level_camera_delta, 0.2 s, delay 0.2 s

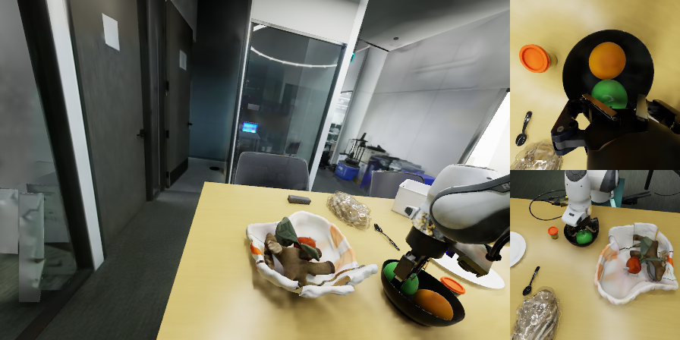R 488 389 367, -1 100 0, -87 -1 -49, 77. Camera 441, 6 33 94, 99 -16 0

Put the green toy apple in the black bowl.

R504506505500499498460
